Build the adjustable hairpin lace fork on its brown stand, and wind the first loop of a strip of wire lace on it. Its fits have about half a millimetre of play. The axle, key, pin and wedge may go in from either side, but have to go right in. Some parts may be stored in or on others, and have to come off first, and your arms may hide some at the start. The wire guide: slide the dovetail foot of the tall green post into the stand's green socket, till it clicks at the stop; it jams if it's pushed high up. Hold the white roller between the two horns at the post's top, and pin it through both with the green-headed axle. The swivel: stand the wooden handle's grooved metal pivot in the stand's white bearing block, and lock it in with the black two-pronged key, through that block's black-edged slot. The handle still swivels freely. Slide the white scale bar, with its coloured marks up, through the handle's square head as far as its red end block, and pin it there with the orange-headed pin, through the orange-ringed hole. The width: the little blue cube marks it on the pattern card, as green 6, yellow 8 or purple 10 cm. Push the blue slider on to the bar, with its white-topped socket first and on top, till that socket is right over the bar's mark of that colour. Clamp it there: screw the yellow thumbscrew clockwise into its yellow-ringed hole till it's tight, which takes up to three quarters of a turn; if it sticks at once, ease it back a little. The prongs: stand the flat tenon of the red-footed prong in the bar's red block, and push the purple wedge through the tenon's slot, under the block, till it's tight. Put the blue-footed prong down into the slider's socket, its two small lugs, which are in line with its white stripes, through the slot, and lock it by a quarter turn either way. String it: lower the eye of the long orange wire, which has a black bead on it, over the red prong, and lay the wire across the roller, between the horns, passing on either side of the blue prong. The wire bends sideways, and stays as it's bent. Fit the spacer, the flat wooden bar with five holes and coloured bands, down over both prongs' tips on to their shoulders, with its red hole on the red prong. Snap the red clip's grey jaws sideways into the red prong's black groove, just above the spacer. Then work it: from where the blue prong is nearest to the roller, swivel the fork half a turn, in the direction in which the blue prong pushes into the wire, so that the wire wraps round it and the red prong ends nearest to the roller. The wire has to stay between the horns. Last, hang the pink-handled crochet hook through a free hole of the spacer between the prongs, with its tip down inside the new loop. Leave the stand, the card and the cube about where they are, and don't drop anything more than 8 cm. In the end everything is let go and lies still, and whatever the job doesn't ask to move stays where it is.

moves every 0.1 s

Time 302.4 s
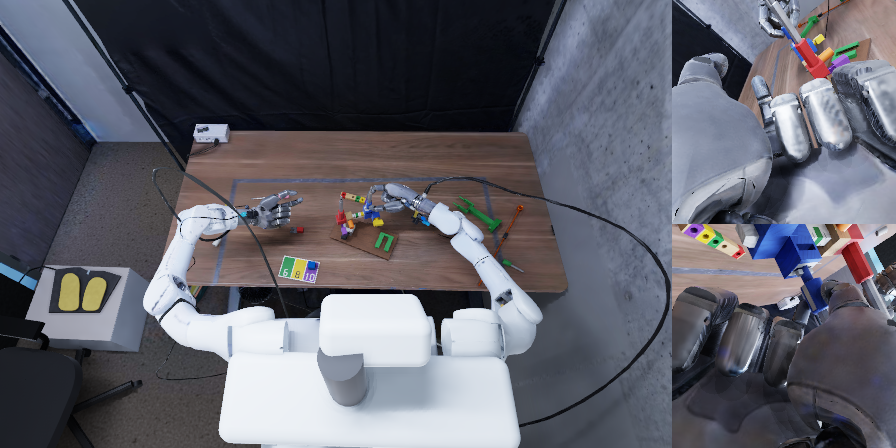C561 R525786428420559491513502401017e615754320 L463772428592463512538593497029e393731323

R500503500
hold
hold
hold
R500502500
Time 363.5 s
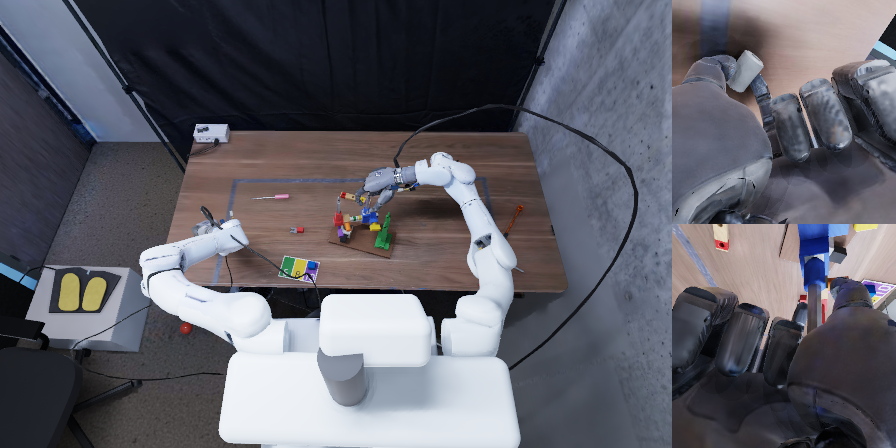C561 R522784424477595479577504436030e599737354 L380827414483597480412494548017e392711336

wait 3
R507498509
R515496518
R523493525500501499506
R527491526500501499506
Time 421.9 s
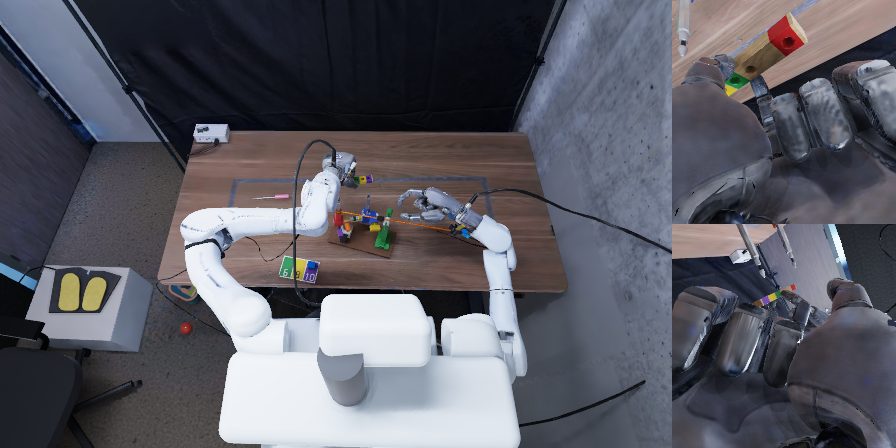C561 R546750400409541489521521405025e606766295 L510751429509599510481492598019e415712360

L502499478499497499490e512544494
L501514480497497498490e509537492
L502520485497499499490
L501515492
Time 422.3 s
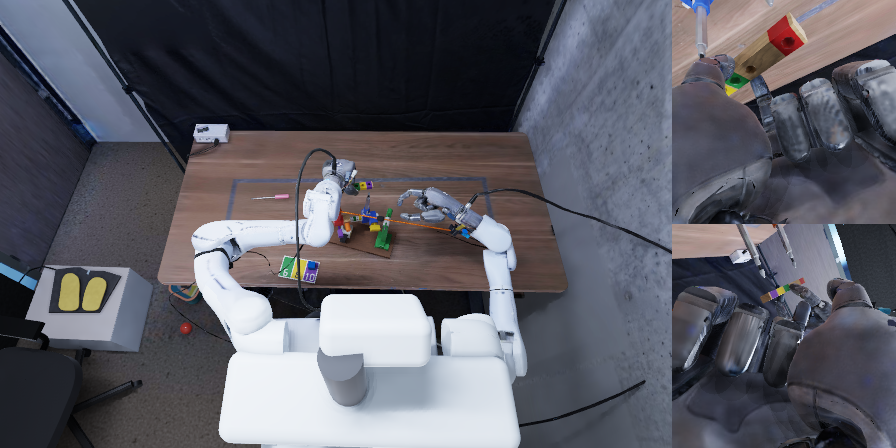C561 R546750400409541489521521405025e606766295 L510754424509599509479493597019e418723358

L501509495
L501508495499499499490
L501508495
L501509496
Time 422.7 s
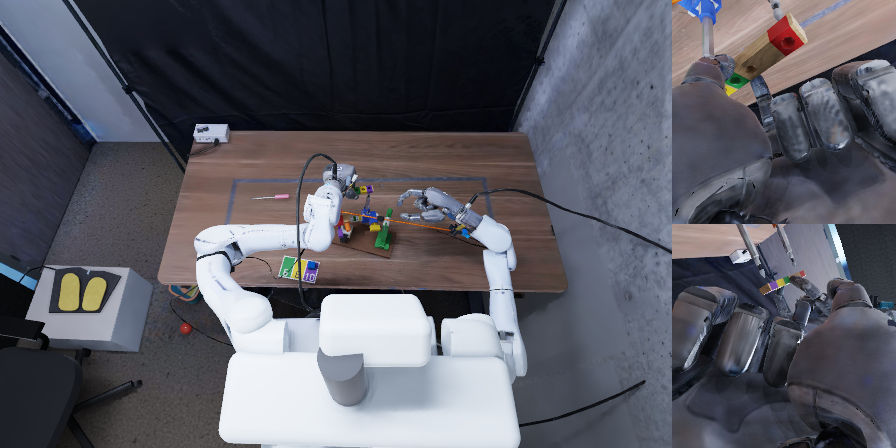C561 R546750400409541489521521405025e606766295 L510757422510599508478494597019e418726357

L500505498
hold
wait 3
L500501501
L500502501500499500490
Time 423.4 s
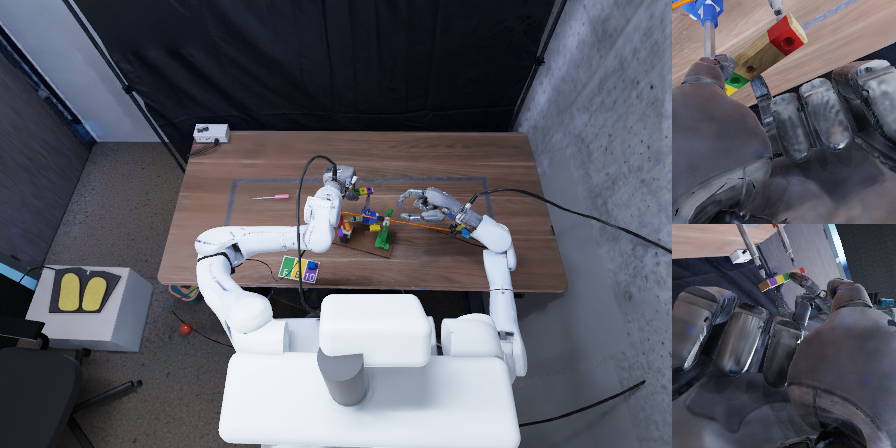C561 R546750400409541489521521405025e606766295 L510758422510599508478494597019e418727356

L500505501
L501508500
L500506500
L500506500
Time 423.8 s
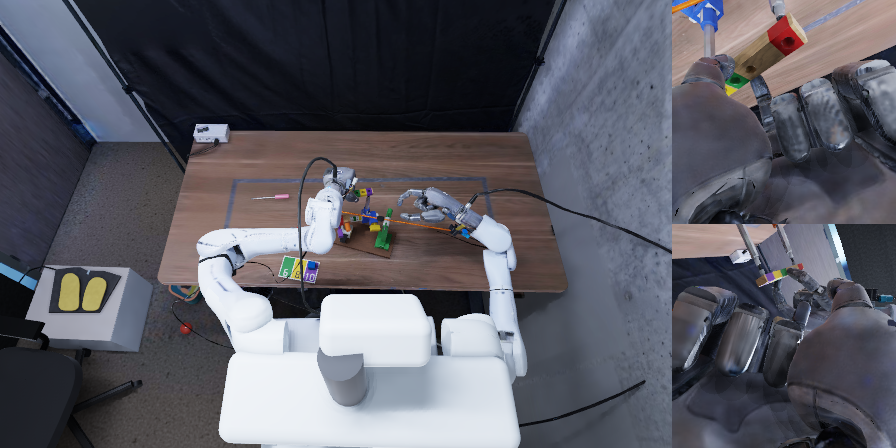C561 R546750400409541489521521405025e606766295 L510760422510599508477494597019e419729356

L500506501e502512494
L499505500e502513494
L500507498
L500508499
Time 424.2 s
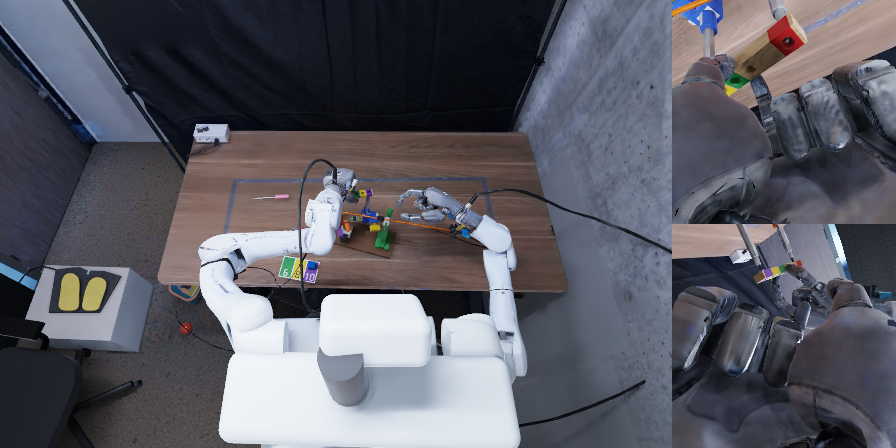C561 R546750400409541489521521405025e606766295 L510762422510599508477494597019e419733354

L500505500
L500503500
Le502505498
Le502505498
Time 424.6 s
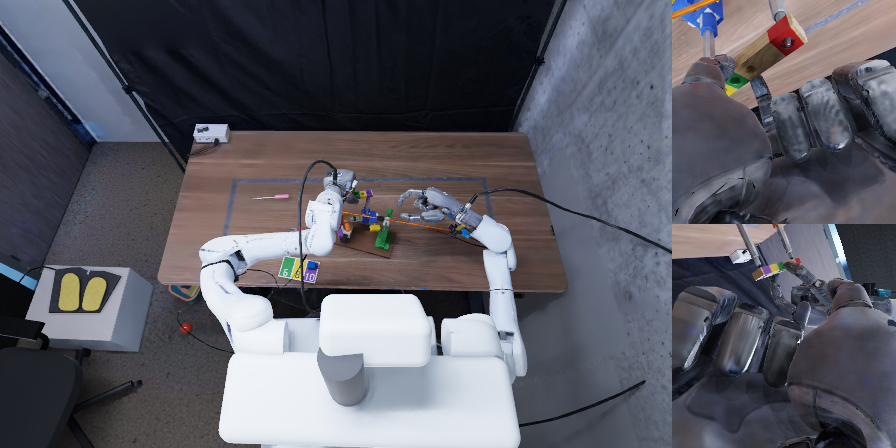C561 R546750400409541489521521405025e606766295 L510763422510599508477494597019e419734353

hold
hold
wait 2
L499502501
L500504500
